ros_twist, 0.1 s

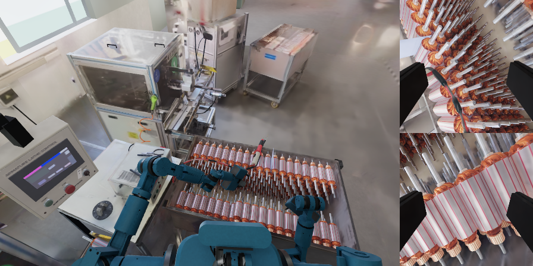R 385 -415 72, 27 1 -96, -65 -74 -19, 72. L 544 -149 139, 35 -59 -73, -52 53 -67, 72. Camera -116 59 1202, 70 5 -71, 5 -100 -2

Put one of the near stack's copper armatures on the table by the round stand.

right_twist: {linear: {x: 0.000, y: 0.000, z: 0.000}, angular: {x: 0.00, y: 0.00, z: 0.00}}
right_gripper: {position: 0.072}
left_twist: {linear: {x: -0.145, y: -0.008, z: -0.129}, angular: {x: 0.27, y: -0.28, z: -1.38}}
left_gripper: {position: 0.072}
